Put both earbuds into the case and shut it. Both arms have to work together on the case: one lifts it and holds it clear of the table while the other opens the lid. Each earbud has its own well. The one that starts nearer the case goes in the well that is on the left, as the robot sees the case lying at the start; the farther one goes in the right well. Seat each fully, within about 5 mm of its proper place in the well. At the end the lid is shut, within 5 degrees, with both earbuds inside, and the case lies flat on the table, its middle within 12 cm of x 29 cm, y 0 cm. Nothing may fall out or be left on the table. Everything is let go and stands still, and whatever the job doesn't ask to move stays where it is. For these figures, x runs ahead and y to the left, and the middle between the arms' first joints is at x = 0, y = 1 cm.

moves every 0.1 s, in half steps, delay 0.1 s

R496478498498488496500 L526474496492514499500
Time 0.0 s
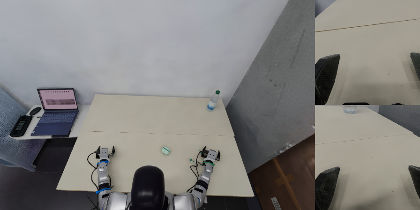C550 R607748355542518589591492458082e560726276 L419748360489524596598516508082e441729272

R492456499495474490500 L550448494484528499500
R484452497495470490500 L574448492482530499500
R478458498495472492500 L583466490486526497500
R478464496496474494500 L585480488488520497500
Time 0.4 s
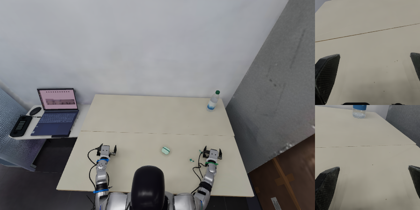C550 R605742354531519593595486471082e563724272 L428740359501530595598516493082e438727270

R477466494495476492495 L583482488488518499500
R475470492497476492495 L581486488488516499500
R473472490497476492500 L581488488490514499500
R471472488497476492500 L581490488492514501500
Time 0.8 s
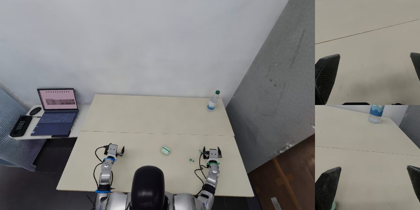C550 R600737353517520596597481487078e566722268 L443737357513537592597514481082e438727271

R469474486496476494500 L583494488492514501500
R469476486496478494500 L583496488490514501500
R469478486497478492500 L585498490490512499500
R469478486497478492500 L583502488490512501500
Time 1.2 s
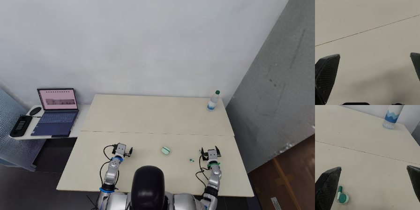C550 R594733351503523597597476503078e568720264 L458735356521540589595513472082e440728274

R469480484497476492500 L583504488490512501500
R469480484497476492495 L583506488490512501500
R469482484497478492495 L585506488490512501500
R469482484497478492500 L583508486490514501500
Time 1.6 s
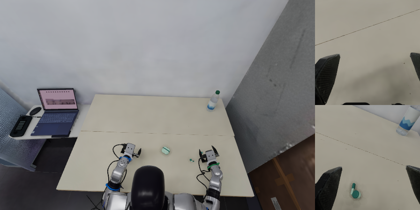C550 R588731349489525596594471518075e570718261 L473735354528544585593510464082e446730279

R469484484497478492500 L583510488492514503500
R471486484497476492500 L583512488492514501500
R473488486497476492500 L583514490490514501500
R477490486497478492500 L581518490490514503500
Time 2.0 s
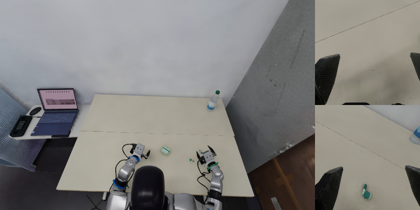C550 R581729347476529593589467533074e572716259 L488736352536548580589508455082e453731284

R477492486497478492500 L581518490490514503500
R479492486497478492500 L581520490490514503500
R483492487497478492500 L584522492490516503500
R489494489495480492500 L578526494490516505500
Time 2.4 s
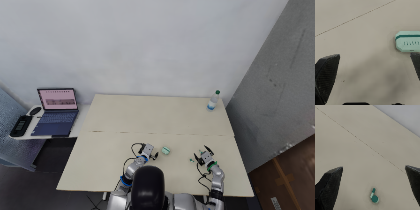C550 R575728345463532587580464547074e573714259 L502738350543552574585505447082e460731288

R493496490496484494500 L572524495490516503500
R498496494498488496500 L556516496494512500500
R502496496500490496500 L544518497494512500500
R506494498500490496500 L536518499494512500500
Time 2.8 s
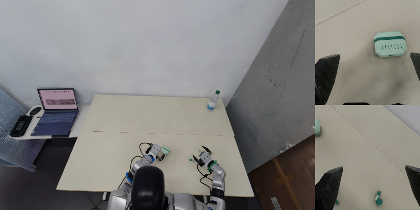C550 R572728343455536582573462557074e574712260 L512742349548557567580502440082e465730291

R508496497500492496500 L534518499494514500500e497490518
R508496497498494498500 L530514498496512500500e497492516
R508496497498496498500 L530512496496512498500
R510496497500496498500 L526508498496510498500
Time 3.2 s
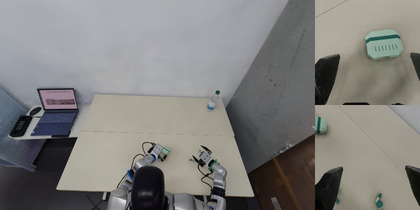C550 R571728343450538578568461562074e575712262 L516746349551559562576501435082e465728293

R510496499 L524508498498508498500
R510494499500498498500 L522506498498508498500
R508494499500498498500 L522506498498508498500
R510494499 L518502499498508498500
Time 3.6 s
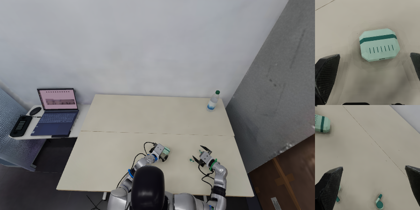C550 R571728343448539576565461565074e575711263 L519748350554561559574499433082e465728294

R510496499 L512498499
R510496499 L510496499
R510494501 L510494499
R512494501 L510494499
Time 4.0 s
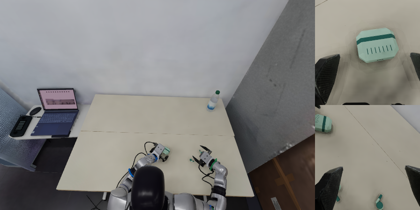C550 R571728343447539575564461566074e575711263 L519749349555561557573498432082e465728294

R512496501 L510494499
R512496499 L510492499
R510494499 L510492499
R510494499 L510492499
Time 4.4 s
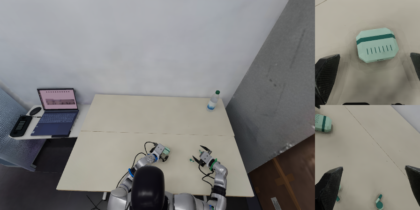C550 R571728343447539575564461566074e575711263 L519749350555561557573498432082e465728294

R510494501 L508494499
R512494501 L508494499
R512494501 L506496498
R512494499 L506496498
R512496499 L506496498
R510494499 L506496500
R510494501 L506496500
R510494501 L506496498
R512494501 L506496498
R512494501 L506496500
R512494501 L506496498
R512494501 L506496498
R512494499 L512502503502498500500
R512494499 L518508505502496500500
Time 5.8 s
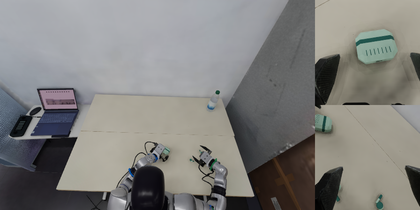C550 R571728343447539575564461566074e575711263 L520749349556561557573498431082e465727294

R510494501 L519512507
R508496501 L513510509502494502500
R508496499 L511510509
R508496499 L511508511502496502500
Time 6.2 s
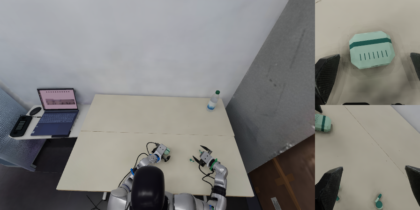C550 R571728343447539575564460566074e575711263 L523751350555561558574497433082e467728294

R508496499 L509506511
R508496499 L511504509502496500500
R508496499 L508502505
R508496499 L508500505
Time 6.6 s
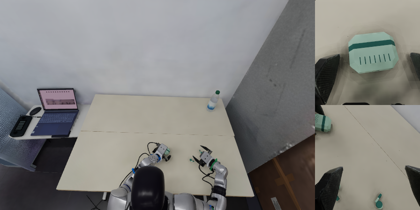C550 R571728343447539575564460565074e575711263 L524753351553561559576497435082e469727294

R506496500 L504498504504500502460
R504496500 L504496502502500502460
L506494502504500500460
L506494502502500500460
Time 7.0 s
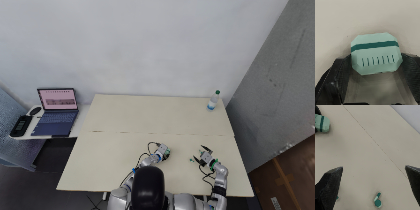C550 R572728343448539576565460565074e575711263 L524753352553561559576498435054e469727294

L506494502502500500460
L504496500502500500460
L504496502
L504494502
L504494502
L504494502
L504494502
L504494502
L504496502
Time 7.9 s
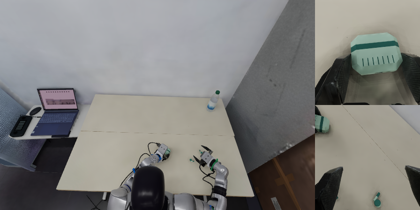C550 R572727343448538576565460565074e576711263 L524753352552561560576498435054e469727294

L502496500
hold
hold
hold
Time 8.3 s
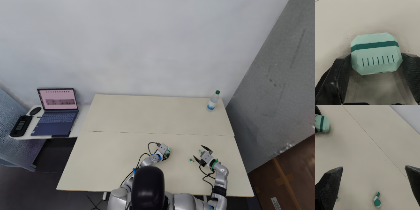C550 R572727343448538576565460565074e576711263 L524753352552560560576498435054e469727294

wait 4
R490498497498490496500 L498480496504514506490
R480496496495480492500 L496460494509528511490
R457494489495474490500 L491448485511536513490
R441494484495474492500 L490450473509540511490
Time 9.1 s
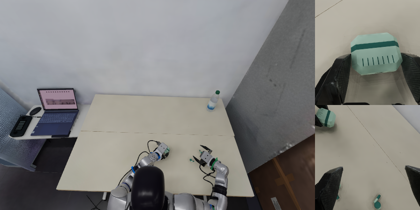C550 R570727342444541572559459569074e576710264 L523748353554560559570506429054e466725297

R424490480495474492500 L482456467509540511490
R418488480495476492500 L475458466511540513490
R416490480495478492500 L473462462511540511490
R416490482496480494500 L471464460509538511490
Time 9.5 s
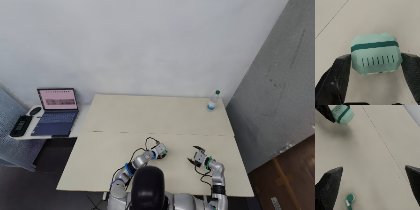C550 R558725339436546562546459579074e577708263 L518740348562562548550516415054e457721302

R419492484496482494500 L469466460509538511490
R419494484496482496500 L467468462511538511490
R419496484496482494500 L467474466511538511490
R419496486498482494500 L472474468513538509490
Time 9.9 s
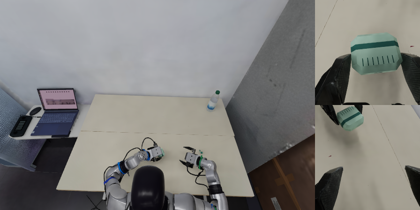C550 R543723336431550553534459584074e578706263 L512736341567565537527525407054e446714304

R419500486496482494500 L476478474513538509490
R419506486496482494500 L478480480513538509490
R447508490496490496500 L487484493510524505490
R455512493496490496500 L492486501510520505490
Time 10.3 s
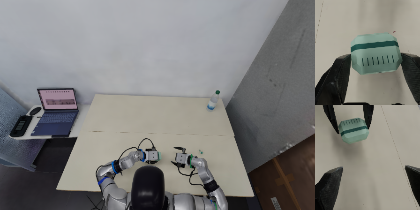C550 R529722334428553544523458588074e579705268 L508733335570568524502531405054e438707304

R458512497496490496500 L492488505508518505490
R454510499498488494500 L489490511511516507490
R470514498496492496500 L489492513506510504490
R474516500498494496500 L491492515
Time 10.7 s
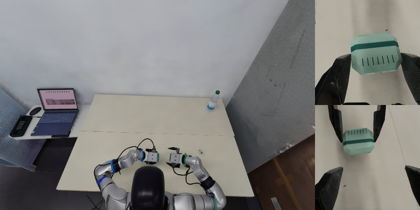C550 R521722333426556538516460590074e578705273 L507733333570569517488535407054e436705304

R476514504498494498500 L493492517
R476512506500494498500 L493490517504494500490
R482512505498494498500 L493490519504494500490
R486512507498496496500 L493490517504494500490
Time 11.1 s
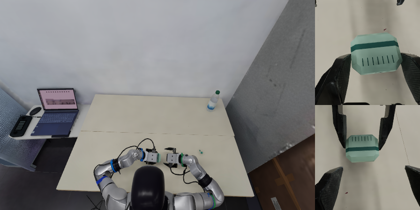C550 R517724333425557534511461591074e577706277 L507733333570570516486535407054e436704304

R484510505500494496500 L493490519504494498490
R484510505500494498500 L493490519504494498490
R486510505 L493490519504494498490
R490506505 L493490519504494498490
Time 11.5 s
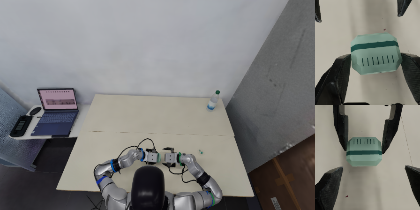C550 R515726333425559530508462592074e576706280 L507733333570570516485535408054e436704304

R494502504 L491490519504494498490
R496500504 L493492515502494498490
R496500506 L495492514
R496500506 L495492512
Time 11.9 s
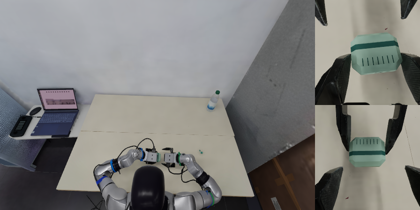C550 R514726333425559530507462592074e576707280 L507733333570570516486536408054e436704304

R496498506 L495492512
R498498506 L495492512
R498498506 L495492512
R498498506 L497492512
R498498504 L497492512
R498500504 L495492512
R498498506 L495492512
R498498506 L495492512
R498498504 L495492512
R488506505 L495492512
R482514507 L495492512
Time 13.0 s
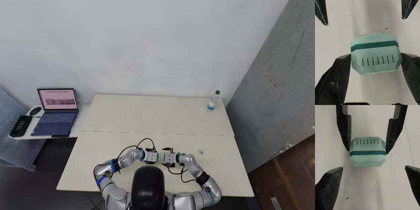C550 R514727333425559530507462592074e575707280 L507732334570570517487536408054e436704304

R481516507 L497494508
R484514505502500498495 L498498504
R486512507502502498495
R486512507
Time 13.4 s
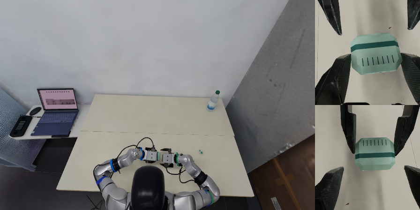C550 R512729334425559530507463592071e574708281 L506732335570569518488536408054e436704304

R486508505
R486506505
R488506505
R488506505
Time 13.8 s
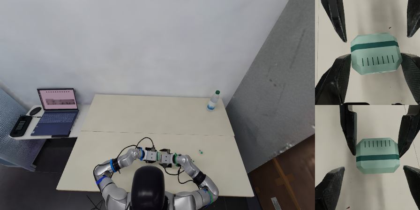C550 R510731334425559530507463593070e573709282 L506732335570569518488536408054e436704304

R492504505
R494502504
R494500506
R494498504
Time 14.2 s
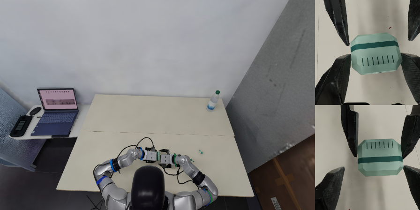C550 R509732334425559530507463592070e573710282 L506732335570569518488536408054e436704304

R496498504
R496498504
R496498504
R496498504
R496498504
R496498504
R496498504
R496498504
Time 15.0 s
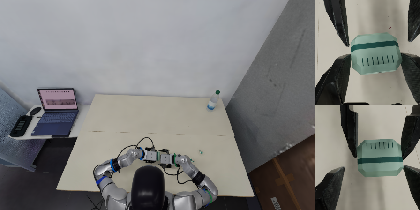C550 R509732334425559530507462592070e573710283 L506732335570569518488536408054e435704304

R496498502
hold
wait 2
R498496504500500500495
R497492508500500500495
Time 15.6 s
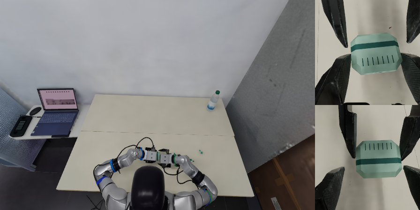C550 R509731334425559531507461592069e573710283 L506732335570569518488536408054e435704304

R499496508500500500490
R500500502498500500490
R500502500498500500490
R498500498498500500490
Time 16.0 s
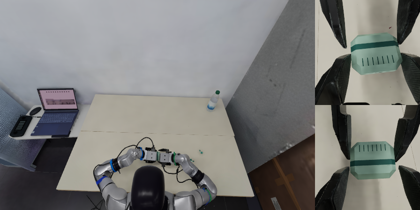C550 R509731336426559531508461592056e572710284 L506732335570569518488536408054e435704304

R500500498498500500492
R500500498500500500494
R500500498500500500495
R500500500500500500495
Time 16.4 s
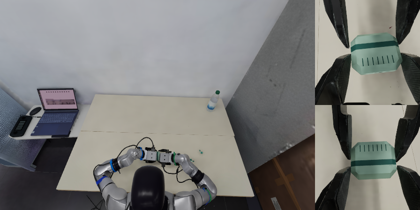C550 R508731336426559531507461592053e572710284 L506732335570569519489536408054e435704304

R502500498499496508505 L500500500499504492490
R504502498499492516500 L500500500499508484490
R506502502502488528500 L500500500500514472490
R508500501503484534500 L498500502499518464490
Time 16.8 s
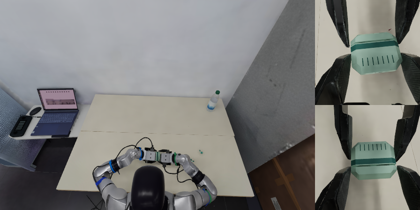C550 R509731335422555529507462592053e572711282 L506732335575564516489536407054e434706302

R510500501503482536500 L498498504501520460490
R510498503503482538500 L500496506503520460490
R508500501503482538500 L500496504501520460490
R508502499503484538500 L498498502501520460490
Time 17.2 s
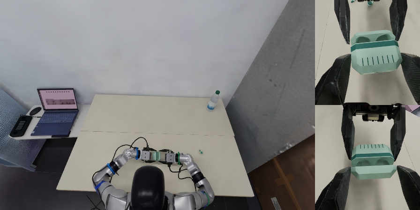C550 R509732336409535522507462592053e569716281 L506733336589545508489538408054e434712297

R508500499503482538500 L498498500501520458490
R508500499503482538500 L500496500499520458490
R506500500503484534500 L500496500499518462490
R506500498502486528500 L500496498499518466490
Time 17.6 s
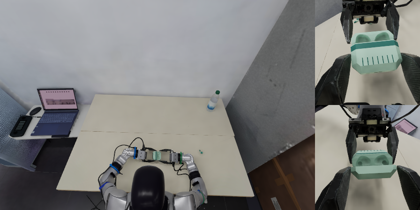C550 R509732337402513512507463593053e563721284 L506734337597523498489540409054e440718297

R506500496503492516500 L500494498500512478490
R504500496503496508500 L500494496501506490490
R502498496 L500492496
L500492496
